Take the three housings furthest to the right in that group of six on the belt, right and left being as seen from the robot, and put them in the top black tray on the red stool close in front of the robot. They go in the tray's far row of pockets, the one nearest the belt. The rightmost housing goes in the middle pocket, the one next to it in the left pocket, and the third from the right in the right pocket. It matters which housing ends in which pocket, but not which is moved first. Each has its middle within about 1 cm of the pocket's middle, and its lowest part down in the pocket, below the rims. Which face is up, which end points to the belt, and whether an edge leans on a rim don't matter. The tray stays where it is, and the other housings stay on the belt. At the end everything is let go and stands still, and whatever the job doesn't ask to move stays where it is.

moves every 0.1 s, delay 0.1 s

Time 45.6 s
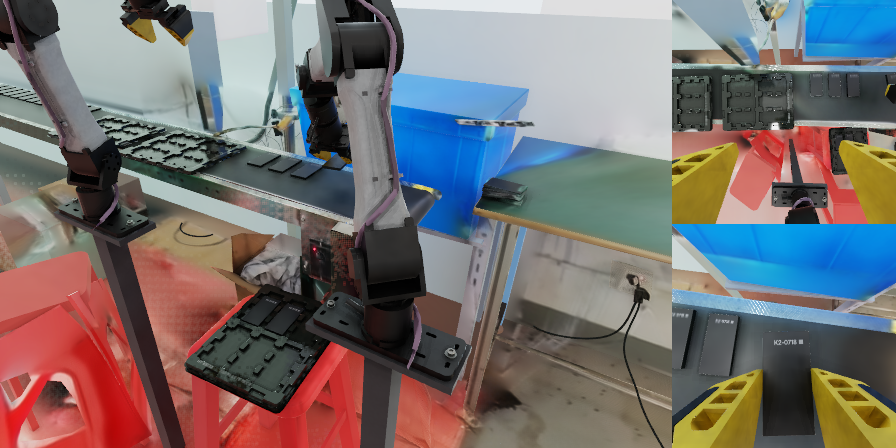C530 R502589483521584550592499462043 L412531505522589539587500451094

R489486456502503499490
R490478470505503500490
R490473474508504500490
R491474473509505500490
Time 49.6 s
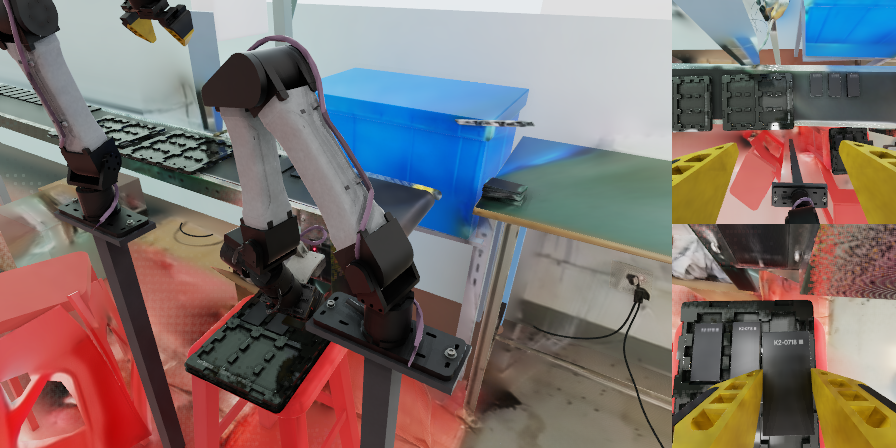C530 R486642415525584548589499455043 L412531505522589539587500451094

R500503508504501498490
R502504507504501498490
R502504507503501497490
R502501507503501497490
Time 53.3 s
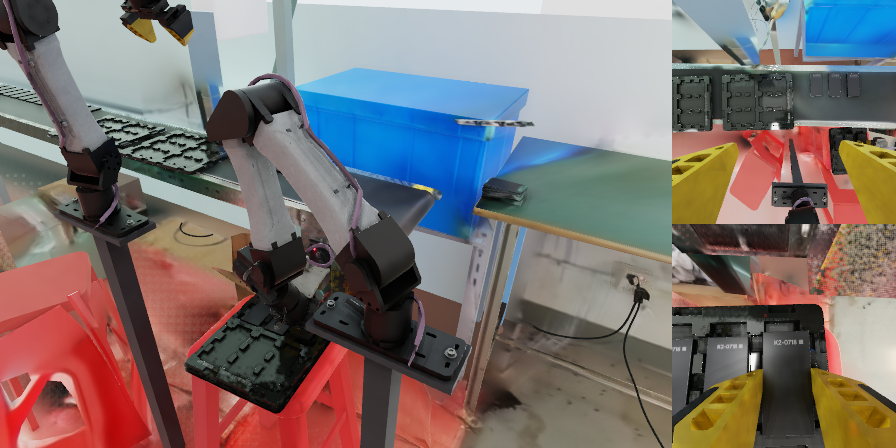C530 R489654421528582550588498453043 L412531505522589539587500451094

R498503499
R499502499
hold
hold
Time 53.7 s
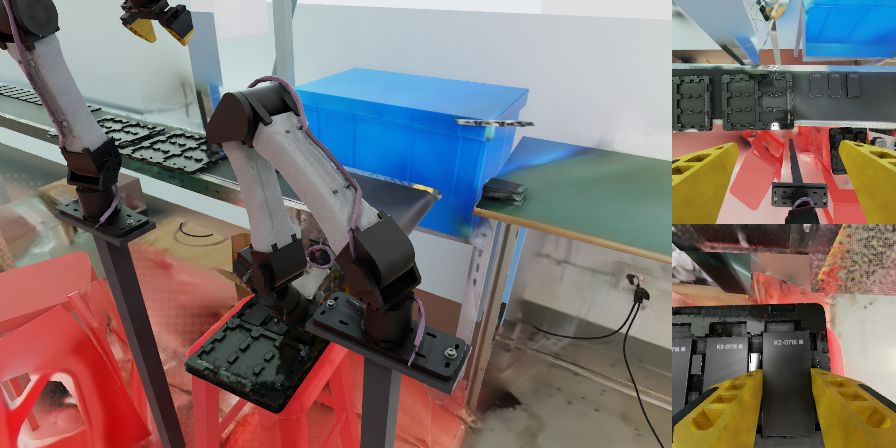C530 R489654421528582550588498453043 L412531505522589539587500451094

hold
hold
R500501499500500501514
R500500499500500500508
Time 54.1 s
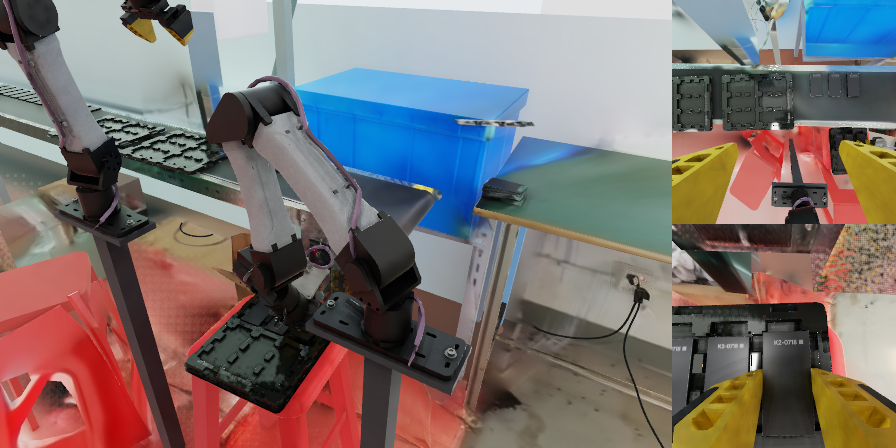C530 R488654421527582550588499453045 L412531505522589539587500451094

R500500499500500500505
hold
hold
hold
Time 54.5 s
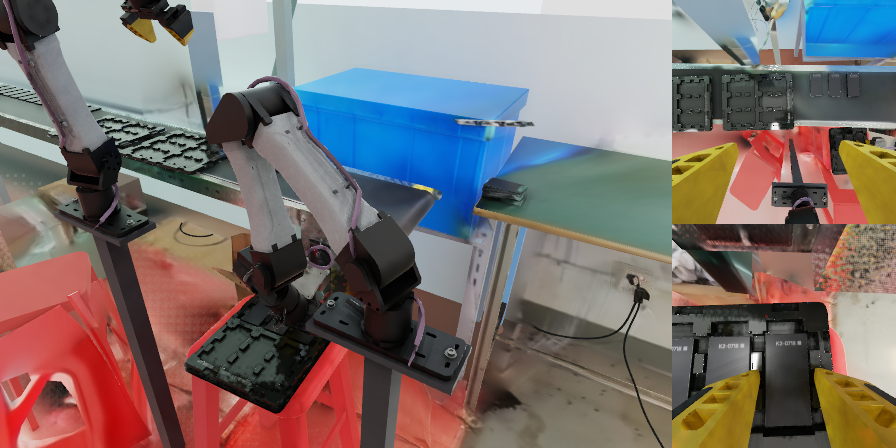C530 R488654421527582550588499453051 L412531505522589539587500451094

hold
R500491498
R500482498
R496463495
R491447495
R487437492
R488436488
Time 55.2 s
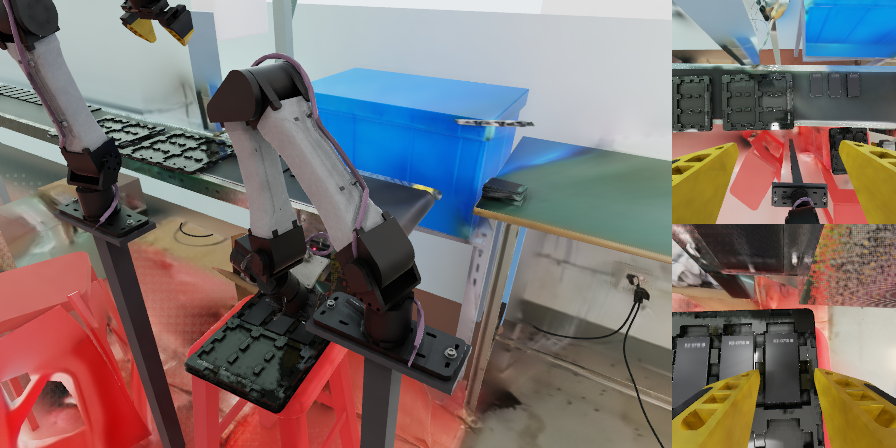C530 R486641419525582551589501454051 L412531505522589539587500451094

R497445484
R504455482497502496500
R510473485497503495500
R511487489497502494500
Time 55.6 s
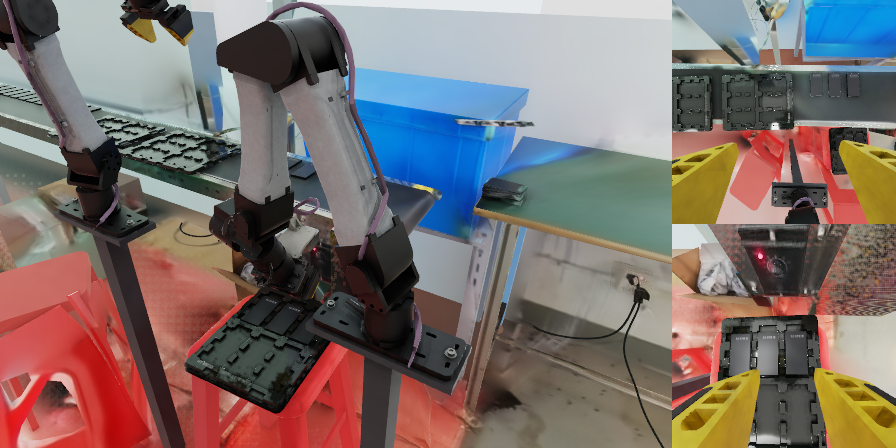C530 R482626417523582552589504454051 L412531505522589539587500451094

R509495493498502495500
R506495496500501497500
R502495499
R500494500
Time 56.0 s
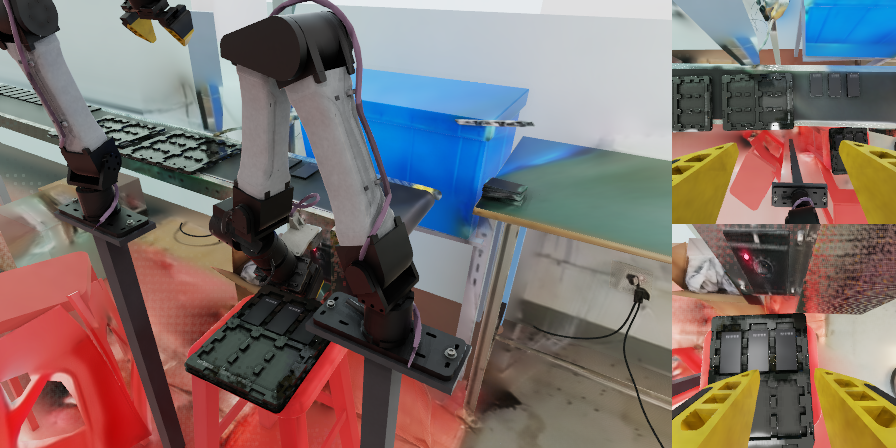C530 R485626414527583549588499453051 L412531505522589539587500451094

R500494501
R500494502
R500495503
R500498502
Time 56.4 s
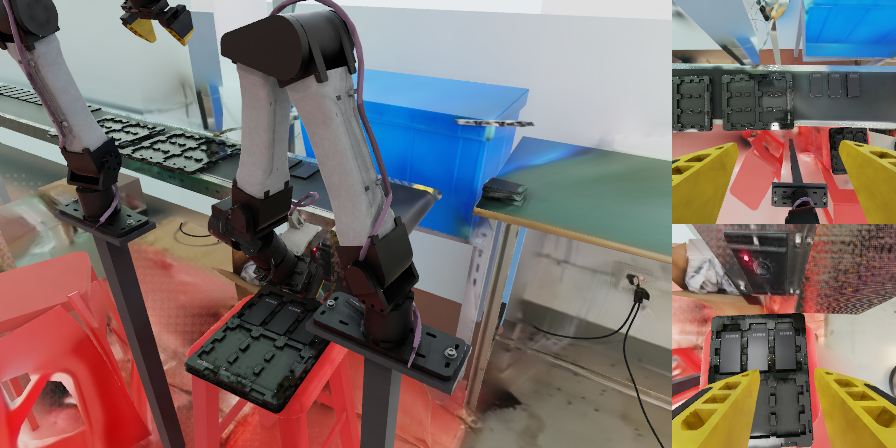C530 R485625414527583549588499453051 L412531505522589539587500451094

hold
hold
hold
hold
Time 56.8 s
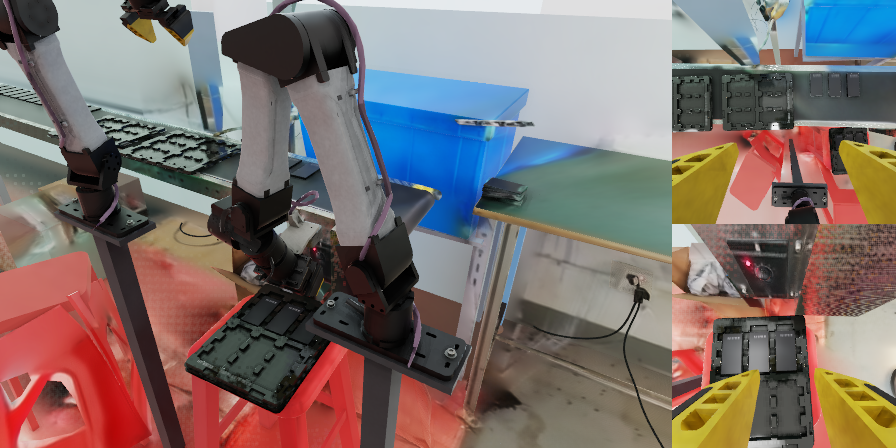C530 R485624415528582550588499453051 L412531505522589539587500451094

hold
hold
hold
hold
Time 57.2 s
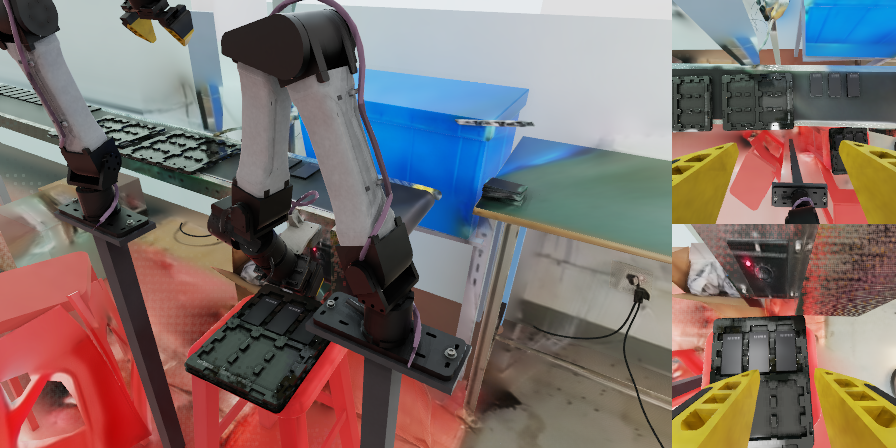C530 R485624415527582550588499453051 L412531505522589539587500451094

hold
hold
hold
hold
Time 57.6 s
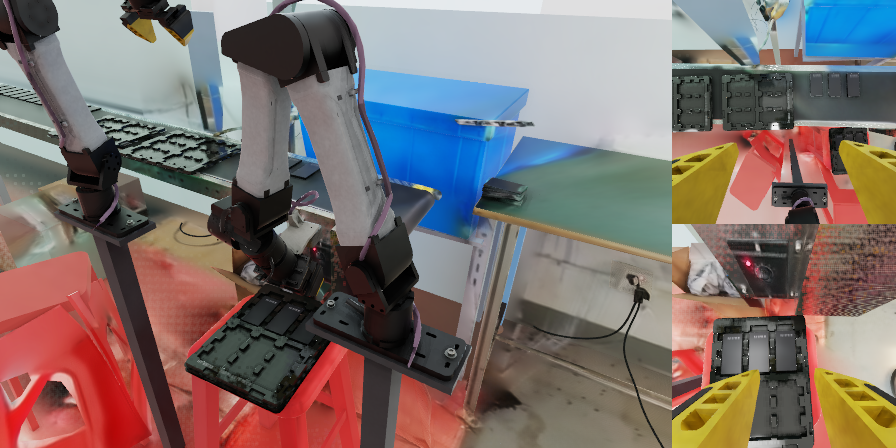C530 R485624415527582550588499453051 L412531505522589539587500451094

hold
hold
hold
hold
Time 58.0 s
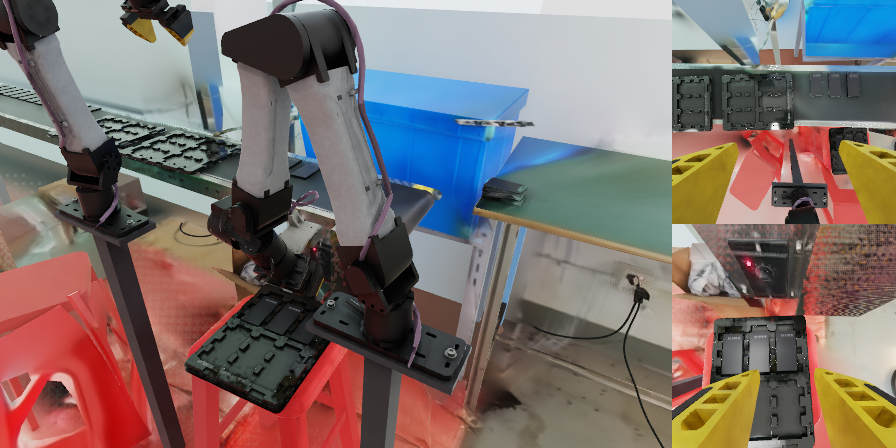C530 R485624415527582550588500453051 L412531505522589539587500451094

done
